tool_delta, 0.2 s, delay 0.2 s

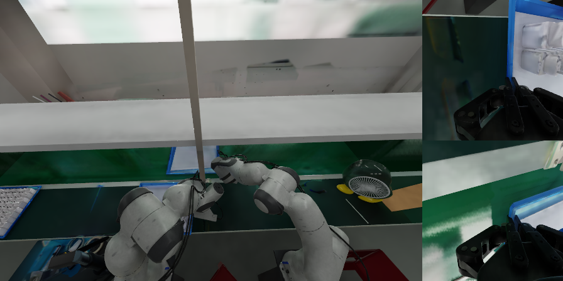R 57 1100 732, -36 82 45, -91 -41 2, 7. L -127 1092 398, -47 88 -3, -89 -46 4, 6. Camera 1142, -1 72 69, 100 1 0

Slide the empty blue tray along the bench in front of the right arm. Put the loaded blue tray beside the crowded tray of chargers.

R502499502500501500493 L500500500500500500494
